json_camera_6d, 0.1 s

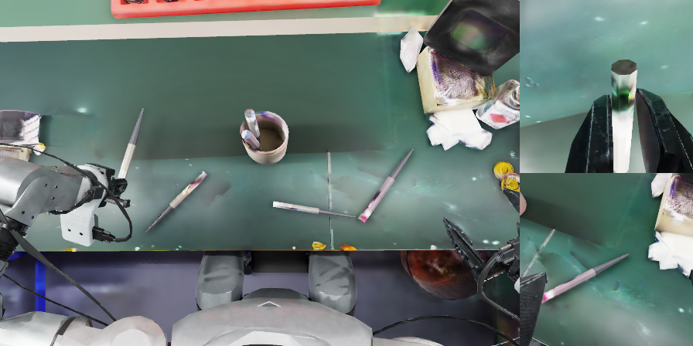R 287 48 496, -31 -66 68, 91 -41 1, 82. L -245 20 656, 9 1 100, -96 -28 9, 12. Camera 701, -4 -11 -99
{"right": {"position": [0.287, 0.048, 0.496], "rotation": [-0.268, -0.626, -0.732, 0.913, -0.407, 0.014], "gripper": 0.082}, "left": {"position": [-0.245, 0.020, 0.656], "rotation": [-0.275, 0.961, 0.017, -0.957, -0.275, 0.090], "gripper": 0.012}}

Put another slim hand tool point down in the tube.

{"right": {"position": [0.287, 0.048, 0.496], "rotation": [-0.268, -0.626, -0.732, 0.913, -0.407, 0.014], "gripper": 0.082}, "left": {"position": [-0.239, 0.017, 0.651], "rotation": [-0.103, 0.995, 0.002, -0.980, -0.102, 0.169], "gripper": 0.000}}
